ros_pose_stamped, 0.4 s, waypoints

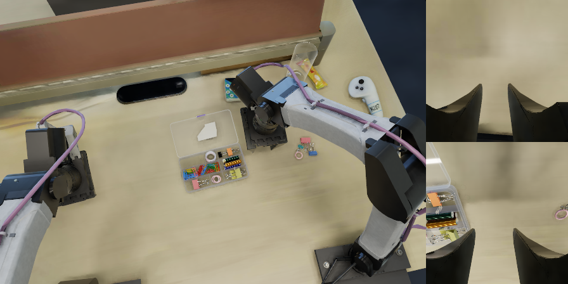R 302 -130 62, 18 -3 -98, -1 -100 2, 45. L 241 303 109, 39 5 -92, 11 -99 0, 30. Camera 3 43 868, 38 -6 -92, -16 -99 0
right_pose: {position: {x: 0.3022, y: -0.1298, z: 0.0622}, orientation: {x: 0.996, y: -0.003, z: 0.092, w: 0.013}}
right_gripper: {position: 0.0452}
left_pose: {position: {x: 0.2405, y: 0.3034, z: 0.1090}, orientation: {x: -0.978, y: -0.052, z: -0.200, w: 0.012}}
left_gripper: {position: 0.0301}

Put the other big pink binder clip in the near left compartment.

right_pose: {position: {x: 0.3290, y: -0.2553, z: 0.0549}, orientation: {x: 0.993, y: -0.048, z: 0.110, w: 0.005}}
right_gripper: {position: 0.0351}
left_pose: {position: {x: 0.2404, y: 0.3034, z: 0.1089}, orientation: {x: -0.979, y: -0.052, z: -0.199, w: 0.013}}
